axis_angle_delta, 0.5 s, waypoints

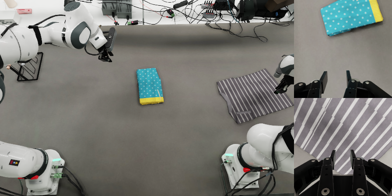R 371 -815 86, -12 -1 -99, 79 -60 -9, 32. L 549 179 204, 0 -25 -97, -98 17 -4, 40. Camera -66 -7 1043, 39 -2 -92, -3 -100 1

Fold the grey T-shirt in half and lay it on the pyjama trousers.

right position: 1.6 9.9 0.4; rotation: 0.04 -0.18 0.98 37.7; gripper: 3.2
left position: 0.0 0.0 0.0; gripper: 3.9
